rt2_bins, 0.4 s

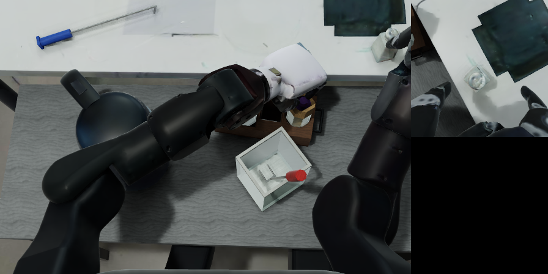R 593 -245 98, 19 30 -93, 88 -47 3, 80, tips -1 85 171, -5 179 178, -10 98 117, -31 99 119, -48 100 120. L 490 -92 25, 1 -3 -100, 54 -84 3, 12, tips -7 115 157, -7 155 165, 8 110 110, 33 113 109, 41 115 111. Camera 148 -3 849, 31 9 -95, 5 -100 -8

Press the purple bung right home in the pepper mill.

0 130 131 117 129 128 128 131 128 135 126 129 111 131 128 128 128 128 128 128 128 128 128 129 128 129 127 127 128 253 128 128 128 128 128 128 128 128 128 128 128 128 128 128 128
